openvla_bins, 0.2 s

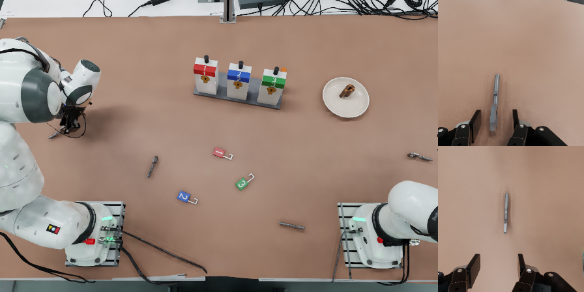R 785 -11 918, -11 28 95, -23 93 -30, 52. L -661 -78 1119, -60 59 54, -53 -80 28, 44. Camera 1043, -2 -32 -95

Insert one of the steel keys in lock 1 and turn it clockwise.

135 138 145 127 133 129 149 128 128 128 128 128 128 127
